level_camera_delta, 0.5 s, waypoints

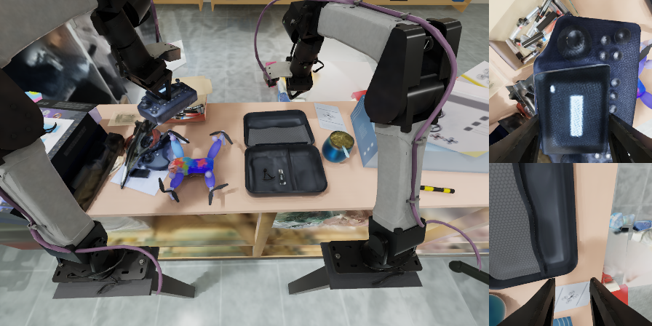R 153 421 558, -2 97 24, -3 -24 97, 30. L -218 347 455, 12 98 16, 82 -1 -57, 55. Camera 558, 1 83 56, 100 -1 0

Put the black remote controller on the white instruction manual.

R492542531497494497507 L439474462502463500486
